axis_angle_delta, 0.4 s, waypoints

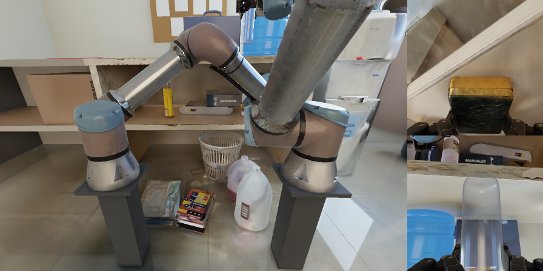R 403 -163 518, 95 9 -31, -9 100 0, 53. L 589 -410 22, 51 -40 -76, 62 79 -1, 59. Camera -461 3 333, 92 3 -38, 2 -100 -1

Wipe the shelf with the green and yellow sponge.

right position: 0.0 0.0 0.0; gripper: 1.4
left position: 0.1 4.0 -0.3; rotation: 0.13 -0.01 0.99 3.6; gripper: 1.9
